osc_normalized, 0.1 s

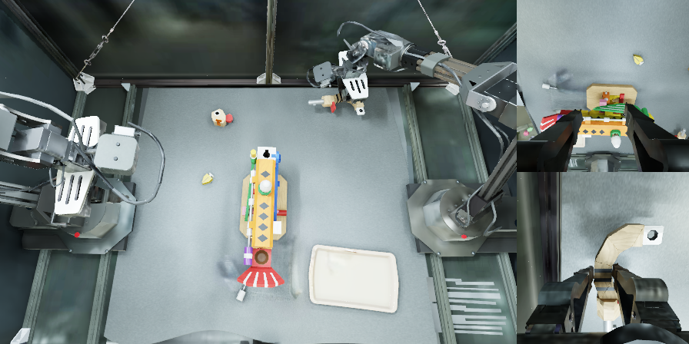R 357 -217 48, -1 6 -100, -99 -15 0, 20. L 3 273 316, -1 -30 -95, 100 0 -1, 39. Camera -146 29 828, 32 1 -95, 1 -100 0

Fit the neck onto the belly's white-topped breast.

[0.000, 0.000, 0.003, 0.000, 0.000, 0.000, 1.00, 0.000, 0.000, 0.000, 0.000, 0.000, 0.000, -0.32]
